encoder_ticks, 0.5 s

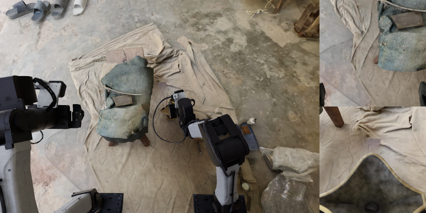R joints 21 124 52 38 2 3, 469 -78 172, 78 27 -57, 31 -95 -3, 53. L joints 13 76 98 -84 6 11, 272 295 491, 47 0 -88, 1 -100 0, 98. Camera 56 -10 1031, 41 1 -91, 1 -100 0
2284,3457,2639,2475,2065,2079,53,2191,2914,3158,1094,2111,2173,98

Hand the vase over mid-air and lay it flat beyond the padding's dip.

2228,3170,2683,2141,2005,2167,32,2191,2914,3158,1094,2111,2173,98
